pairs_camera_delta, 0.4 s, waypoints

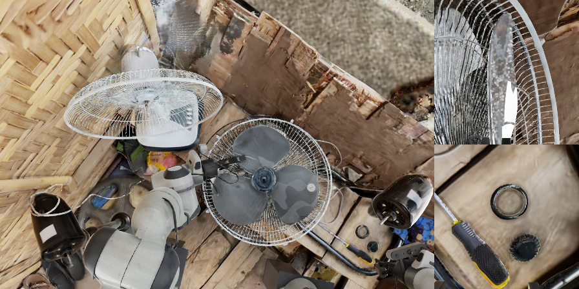R 612 418 1238, -4 2 100, 96 -26 4, 62. L 94 55 1314, 91 -26 31, 26 -21 -94, 10. Camera 1469, 0 -14 -99

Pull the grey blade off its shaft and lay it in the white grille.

R: position x=+0 y=+0 z=+0 rotation rx=+0.1 ry=-0.3 rz=-0.1 grip=+1 | L: position x=+7 y=-2 z=-2 rotation rx=+0.8 ry=+1.2 rz=+0.4 grip=-10
